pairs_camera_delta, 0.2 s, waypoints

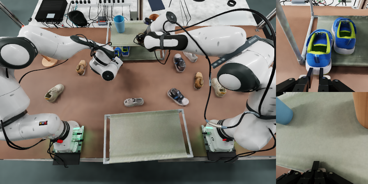R 11 -376 921, -45 -2 89, 89 3 45, 0. L -192 -261 1043, -2 -47 88, 100 -2 1, 16. Camera 932, -1 -35 -94

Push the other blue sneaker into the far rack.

R: position x=-2 y=+7 z=+11 rotation rx=-1.1 ry=+0.2 rz=-0.6 | L: position x=+3 y=+2 z=+12 rotation rx=+0.3 ry=+0.1 rz=+0.6 grip=+1
